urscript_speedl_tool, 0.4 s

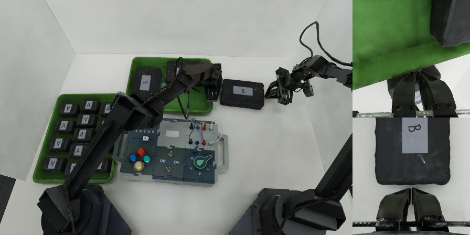R 363 719 450, -35 94 5, 16 1 99, 0. L 164 716 482, 35 91 21, 15 -27 95, 0. Camera 746, -2 90 44, 100 2 0

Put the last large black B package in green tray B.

speedl(in_tool([0.062, -0.006, 0.020, 0.05, 0.06, -0.05]), a=5) # right
rq_move(255) # right
speedl(in_tool([-0.085, -0.034, 0.009, 0.01, -0.16, 0.08]), a=5) # left
rq_move(255) # left
